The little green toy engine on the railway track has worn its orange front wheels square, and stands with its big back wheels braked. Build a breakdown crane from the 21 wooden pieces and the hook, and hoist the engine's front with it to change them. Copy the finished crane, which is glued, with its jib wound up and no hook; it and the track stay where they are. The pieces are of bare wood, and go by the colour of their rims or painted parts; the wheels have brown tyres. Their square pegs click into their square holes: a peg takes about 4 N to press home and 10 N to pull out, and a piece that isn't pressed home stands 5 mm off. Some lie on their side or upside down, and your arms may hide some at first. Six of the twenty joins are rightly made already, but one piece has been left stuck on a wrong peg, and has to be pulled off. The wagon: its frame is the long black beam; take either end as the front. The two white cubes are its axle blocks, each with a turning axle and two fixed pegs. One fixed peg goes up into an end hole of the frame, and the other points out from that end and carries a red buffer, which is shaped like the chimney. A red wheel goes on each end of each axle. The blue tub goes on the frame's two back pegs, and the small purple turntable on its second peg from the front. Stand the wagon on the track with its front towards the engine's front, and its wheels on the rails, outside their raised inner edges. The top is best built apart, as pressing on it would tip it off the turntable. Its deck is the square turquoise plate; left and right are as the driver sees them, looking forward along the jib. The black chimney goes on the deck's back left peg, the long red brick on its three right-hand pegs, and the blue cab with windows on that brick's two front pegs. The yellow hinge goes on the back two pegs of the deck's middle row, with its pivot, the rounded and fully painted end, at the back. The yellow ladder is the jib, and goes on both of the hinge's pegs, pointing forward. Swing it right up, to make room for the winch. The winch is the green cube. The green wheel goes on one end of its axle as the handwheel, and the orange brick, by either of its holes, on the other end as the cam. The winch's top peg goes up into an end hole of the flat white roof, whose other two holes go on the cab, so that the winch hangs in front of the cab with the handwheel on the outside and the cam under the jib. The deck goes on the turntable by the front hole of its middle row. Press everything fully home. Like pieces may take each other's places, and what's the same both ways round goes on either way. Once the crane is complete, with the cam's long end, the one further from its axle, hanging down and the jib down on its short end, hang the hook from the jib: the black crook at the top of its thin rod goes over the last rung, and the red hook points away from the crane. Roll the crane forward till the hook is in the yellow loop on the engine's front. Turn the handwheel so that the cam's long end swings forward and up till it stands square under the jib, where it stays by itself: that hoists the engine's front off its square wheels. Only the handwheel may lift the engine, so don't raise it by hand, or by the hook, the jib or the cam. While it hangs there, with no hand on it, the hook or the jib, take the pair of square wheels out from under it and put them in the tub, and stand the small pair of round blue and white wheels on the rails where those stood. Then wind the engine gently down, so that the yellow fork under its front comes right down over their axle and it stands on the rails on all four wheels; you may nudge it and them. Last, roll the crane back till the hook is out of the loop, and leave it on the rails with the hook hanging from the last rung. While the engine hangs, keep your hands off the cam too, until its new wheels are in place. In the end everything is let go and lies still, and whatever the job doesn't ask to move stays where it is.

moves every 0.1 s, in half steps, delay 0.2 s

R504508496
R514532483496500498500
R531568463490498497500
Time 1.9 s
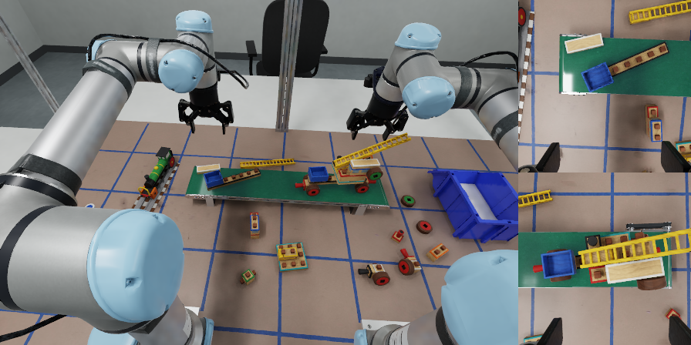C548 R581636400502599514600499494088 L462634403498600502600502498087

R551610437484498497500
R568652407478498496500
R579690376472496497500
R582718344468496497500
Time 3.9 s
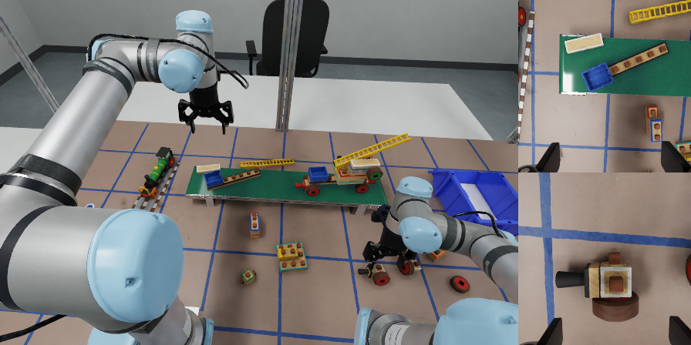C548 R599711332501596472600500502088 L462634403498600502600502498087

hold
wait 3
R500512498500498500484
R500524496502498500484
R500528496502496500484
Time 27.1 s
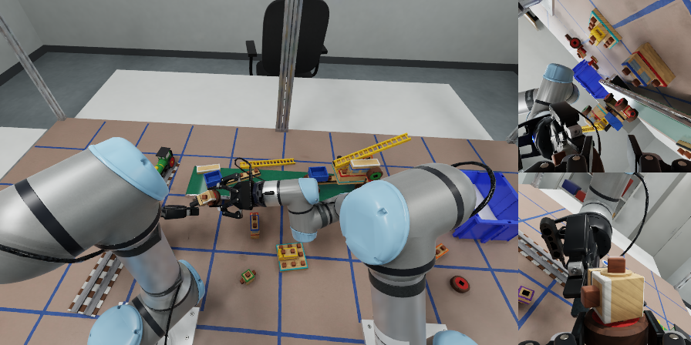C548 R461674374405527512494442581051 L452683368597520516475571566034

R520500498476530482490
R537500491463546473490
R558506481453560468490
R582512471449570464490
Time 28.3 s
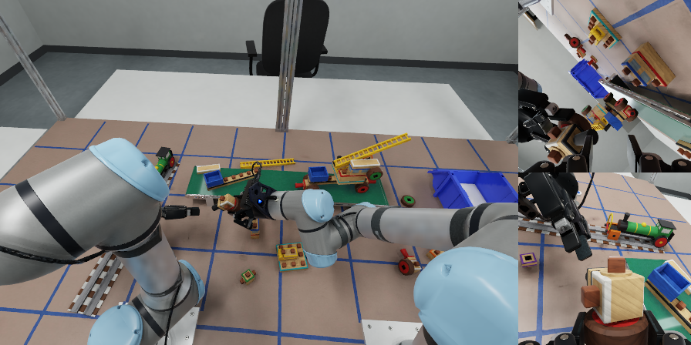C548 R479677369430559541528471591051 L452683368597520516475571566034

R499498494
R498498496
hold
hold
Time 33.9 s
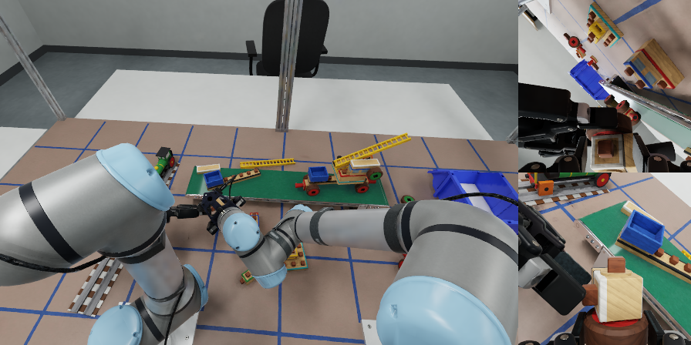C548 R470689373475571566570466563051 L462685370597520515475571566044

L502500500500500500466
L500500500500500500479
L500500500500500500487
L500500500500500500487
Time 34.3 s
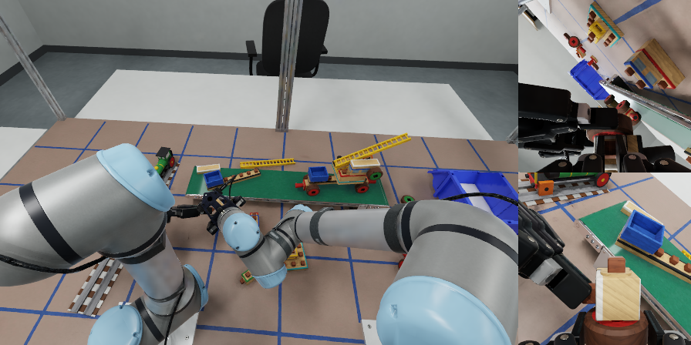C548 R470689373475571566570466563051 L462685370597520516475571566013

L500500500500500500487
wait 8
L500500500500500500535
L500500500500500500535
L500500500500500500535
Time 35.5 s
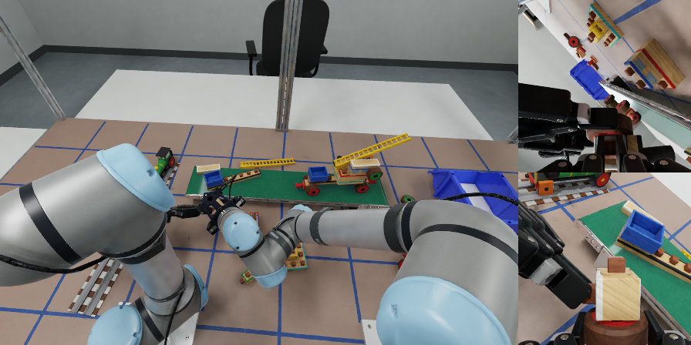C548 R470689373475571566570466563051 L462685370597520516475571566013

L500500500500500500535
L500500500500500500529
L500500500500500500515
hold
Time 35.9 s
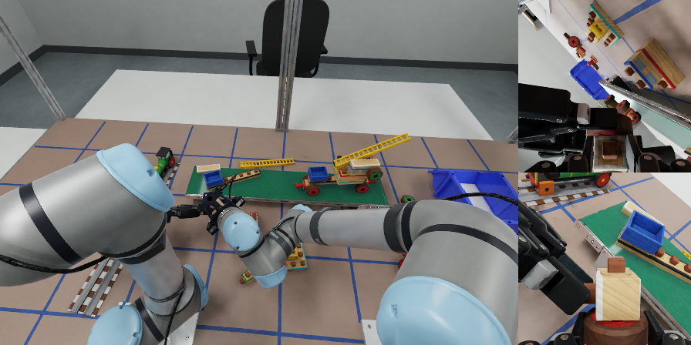C548 R470689373475571566570466563051 L462685370597520516475571566039

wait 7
L492498499
L486498497
L480496496
L476496496
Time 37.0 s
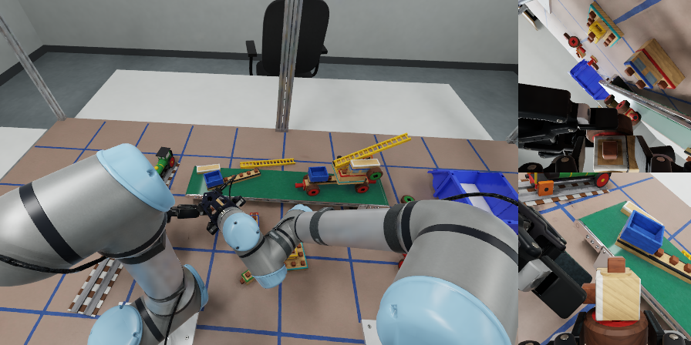C548 R470689373475571566570466563051 L462685370597520516475571566048

L474494498
L476494498
L478496498
L480496498
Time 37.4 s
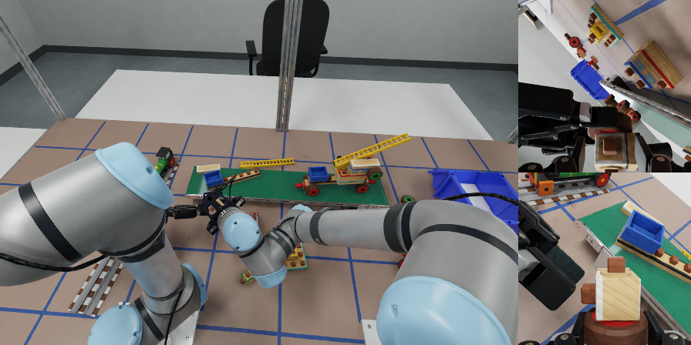C548 R470689373475571566570466563051 L459685369597519515475571566048

L482496498
L482496500
L484498499
L484498499
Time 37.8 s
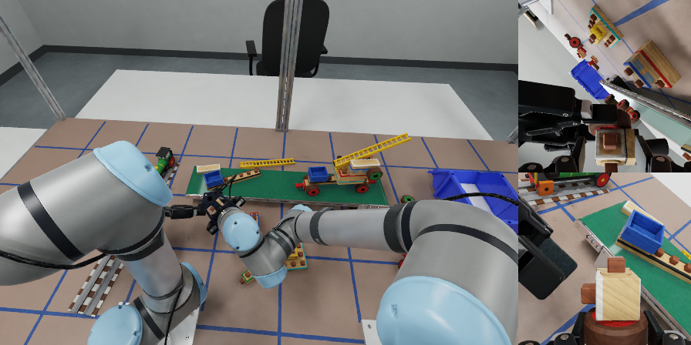C548 R470689373475571566570466563051 L457684369597520515475571566048

L486498499
L486498499
L488498499
L488498499
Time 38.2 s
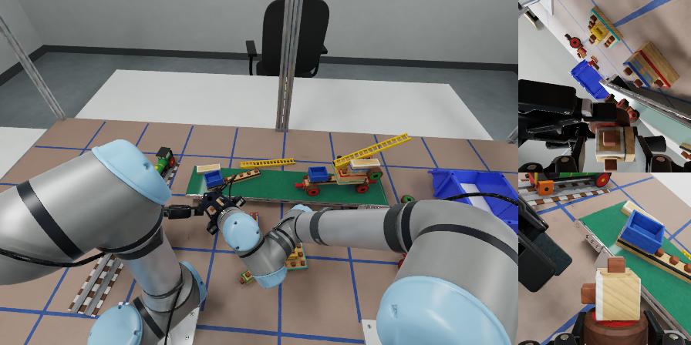C548 R470689373475571566570466563051 L456684368597520515475571566048

L490498501
L490498501
L490498501
L490498499
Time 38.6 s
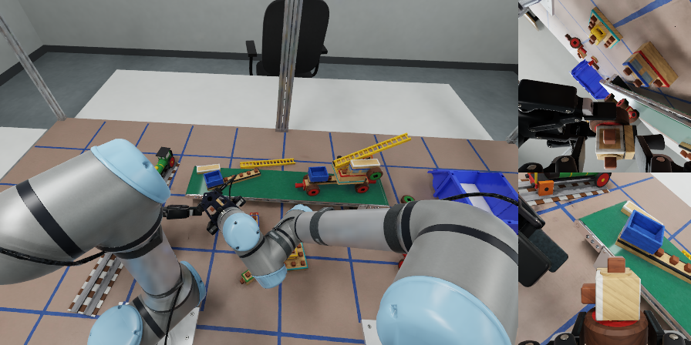C548 R470689373475571566570466563051 L455684368597520515475571566048

L488498499
L488498499
L488498499
L490498501
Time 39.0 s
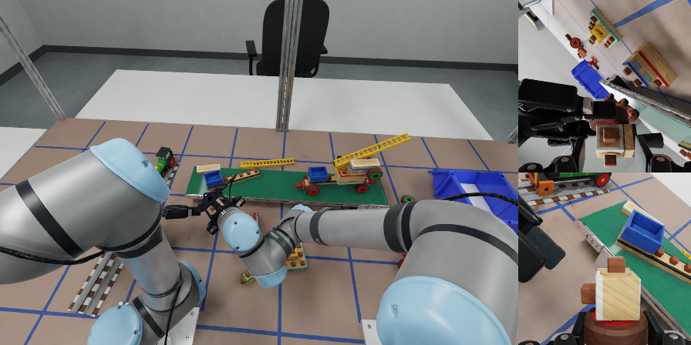C548 R470689373475571566570466563051 L454684368597519515475571566048

L492498501
L494500501
L496500500
hold
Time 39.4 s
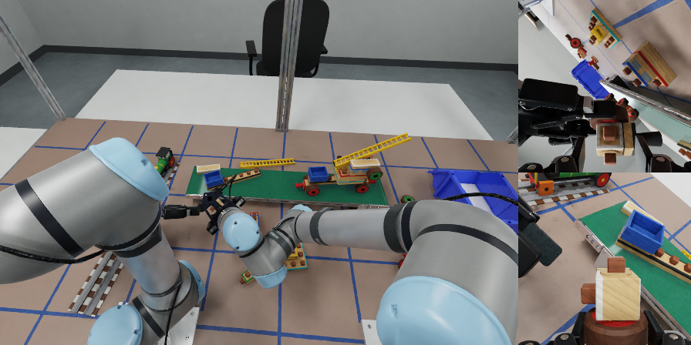C548 R470689373475571566570466563051 L453683368597520515475571566048

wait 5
R500500502500498502490
R501498506501492508490
R503496514502484518490
R508488521505474528490
R514474525511466537490
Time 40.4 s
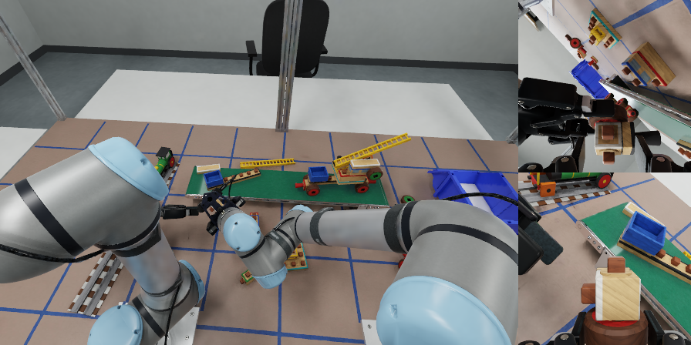C548 R469689373473571565569467564051 L452683368597520516475571566048

R520454522518458541490
R527440514526456542490
R532430503530456539490
R534430495531460533490
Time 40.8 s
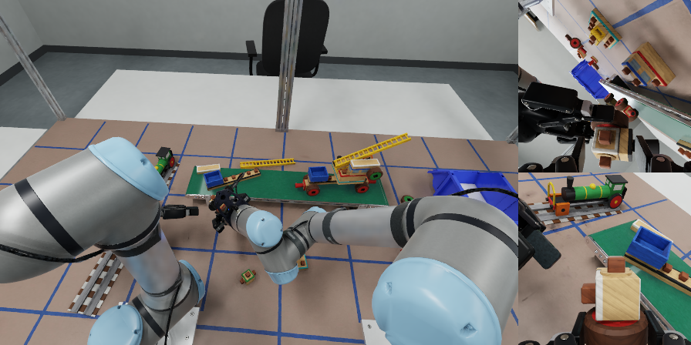C548 R470687375455564563564474572051 L452683368597520516475571566048

R529440491526470526490
R522456494520480516490
R516472497513488509490
R510484501507494505490
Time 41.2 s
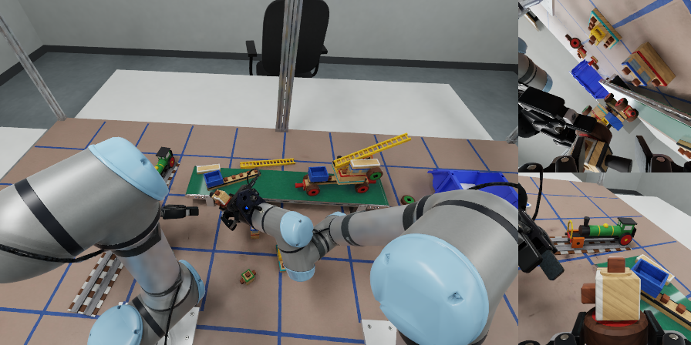C548 R473680375437549560555474579051 L452683368597520516475571566048

R506490501
R504494504
R504496504
R504496504
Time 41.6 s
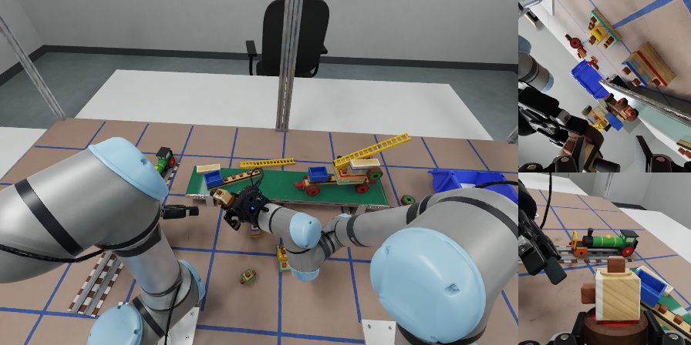C548 R474677374433544559553473580051 L452683368597520516475571566048

R502498504
hold
hold
R498496504502498502490
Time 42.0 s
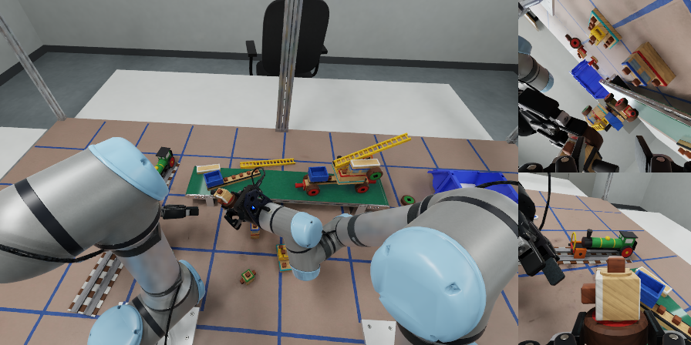C548 R475677375433544559553473580051 L452683368597520516475571566048

R497484510511490507490
R498468518523480514490
R502454524540468518490
R510444521554458521490
R521440512566452520490
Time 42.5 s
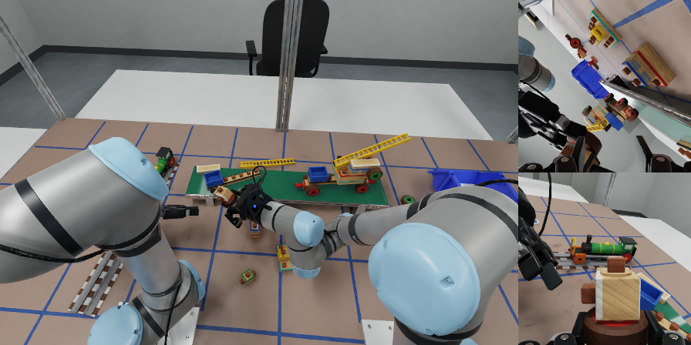C548 R475675376429540559551471581051 L452683368597520516475571566048

R532446499572452518490
R539456488568456514490
R535472483555466509490
R525484486539476505490
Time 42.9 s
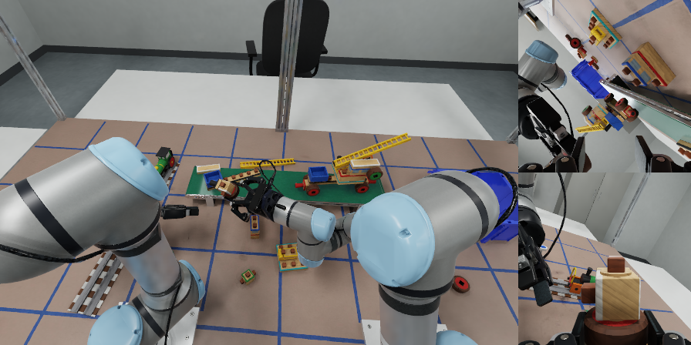C548 R477667378417519552539455580051 L452683368597520516475571566048

R515494489522486502490
R507500493512492501490
R504502496506496501490
hold
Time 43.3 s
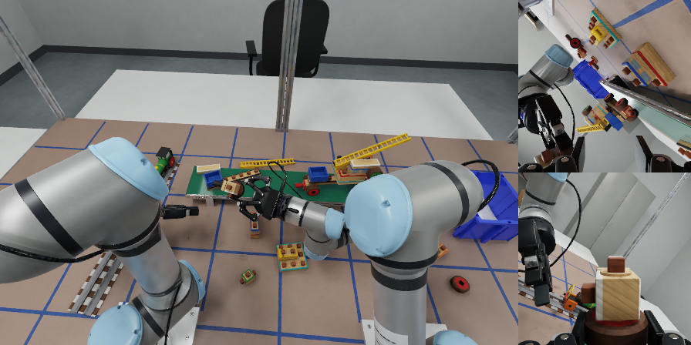C548 R480664376411507544532441574051 L452683368597520516475571566048

hold
hold
hold
L508492497498508498500
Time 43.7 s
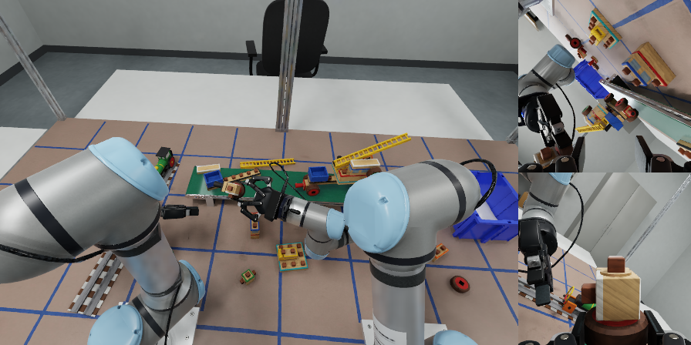C548 R481664376410506543531440573051 L452683368597520516475571566048

L527476491493528491500
L555452483486554479500
L580430477481580470500
L596416473474596462500
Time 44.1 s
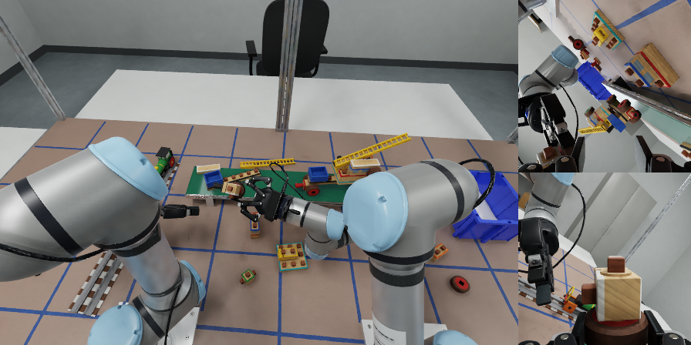C548 R481665376410506543531440574051 L453682367598518511479572566048

L596414475474598460500
L581428481477582466500
L555450487484558475500
L534470493489536485500
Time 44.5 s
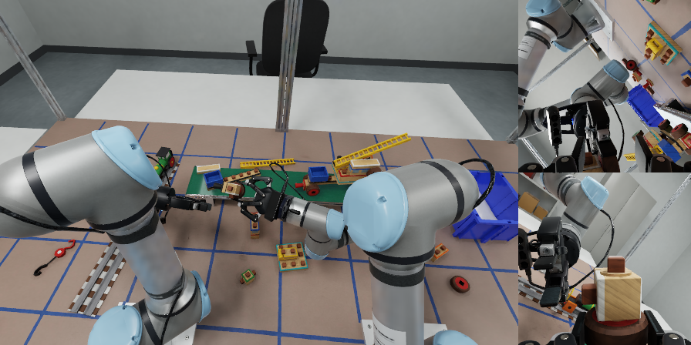C548 R481665376410506543532440574051 L464673364597504475512578561048

L518484496493518493500
L508492499498510496500
L504496500
hold
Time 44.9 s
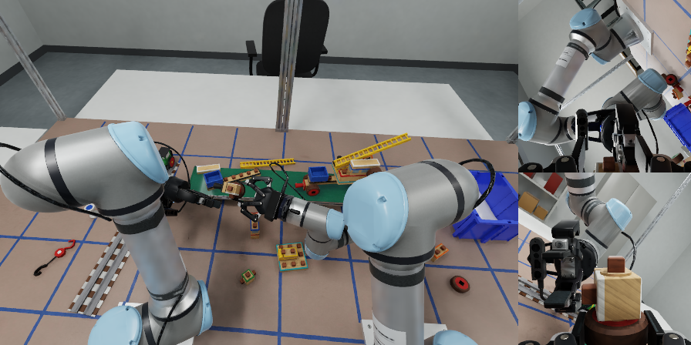C548 R481665376410506543532440574051 L469669363590495458529580552048

hold
hold
hold
hold
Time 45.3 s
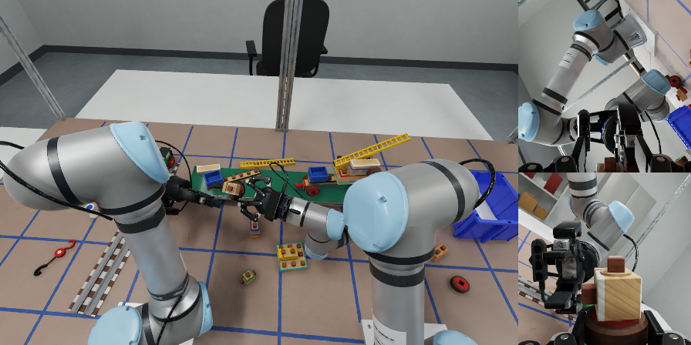C548 R481665376410506543532440574051 L469668363590494456531580552048

hold
L506500497500498500486
L512500495500498500486
L517498490500498502486
L519498490
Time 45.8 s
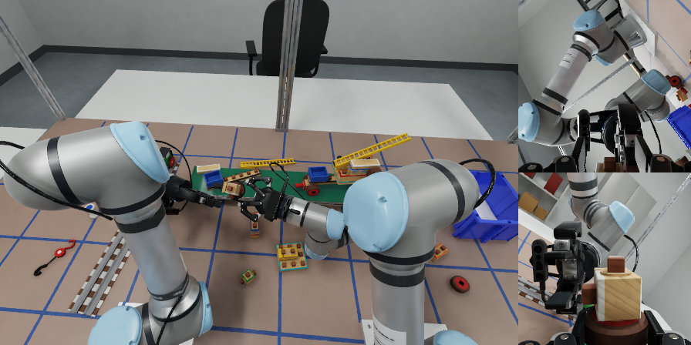C548 R481665376410506543531440574051 L469668363590494456531580552048

L521498488500500502494
L521498490
L521498490
L519498490
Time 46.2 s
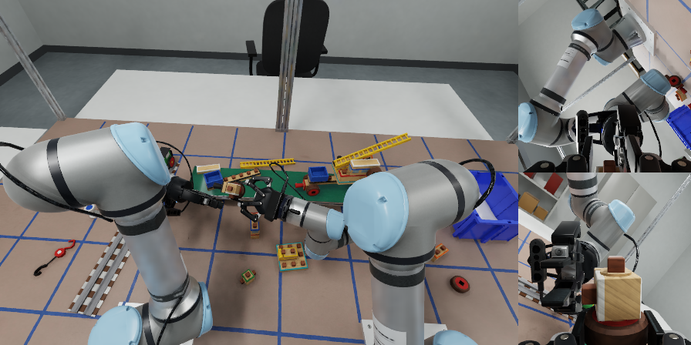C548 R481665376410506543531440574051 L471668362590495456530580552034

L517498490
L515498491
L515498493
L513498493
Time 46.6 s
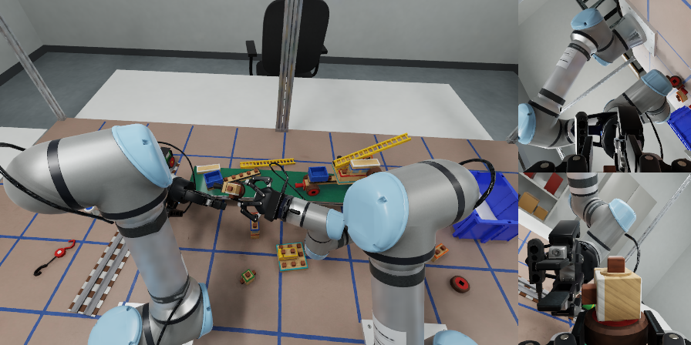C548 R481665376410506543531440574051 L474668361590495456530580552034

L513498493
L512500495
L510500495
L510500495
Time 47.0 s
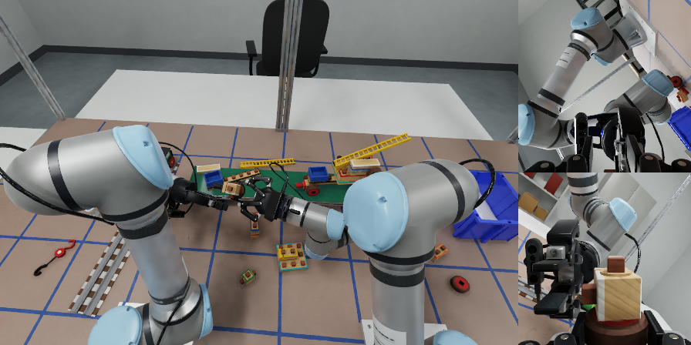C548 R481665376410506543531440574051 L475668360590495456530580552034

L508500495
L508498495
L508498495
L510498495
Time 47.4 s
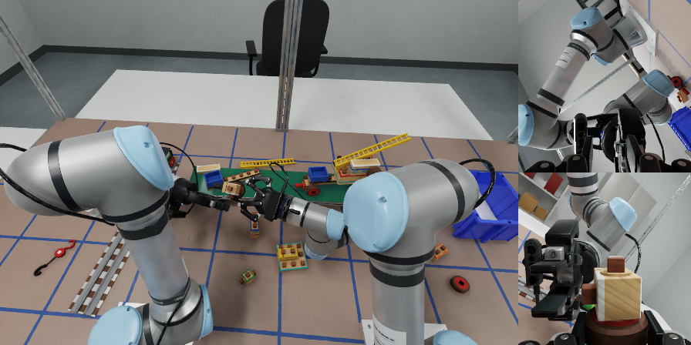C548 R481665376410506543531440574051 L476668360590495456530580552034

L510498495
L510500495
L510500495
L510500495
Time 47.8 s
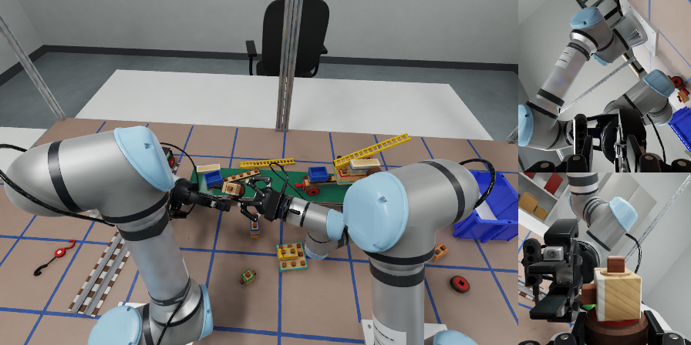C548 R481665376410506543531440574051 L477668360590495456530580552034

L508500495
L506498495500500500466
L504498498500500500466
L502498498500500500466
